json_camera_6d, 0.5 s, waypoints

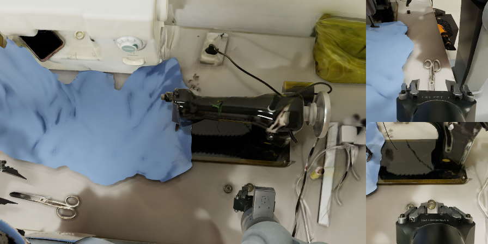R 165 160 1166, 4 -25 97, 100 7 -2, 19. L -386 160 1112, 69 39 61, -23 92 -32, 59. Camera 1190, 0 -32 -95
{"right": {"position": [0.165, 0.160, 1.166], "rotation": [0.066, -0.965, -0.254, 0.997, 0.074, -0.023], "gripper": 0.019}, "left": {"position": [-0.386, 0.160, 1.112], "rotation": [0.688, -0.077, -0.722, -0.231, 0.919, -0.318], "gripper": 0.059}}

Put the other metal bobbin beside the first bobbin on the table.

{"right": {"position": [0.166, 0.173, 1.179], "rotation": [0.051, -0.969, -0.242, 0.998, 0.057, -0.018], "gripper": 0.007}, "left": {"position": [-0.386, 0.160, 1.112], "rotation": [0.688, -0.077, -0.721, -0.231, 0.920, -0.318], "gripper": 0.060}}
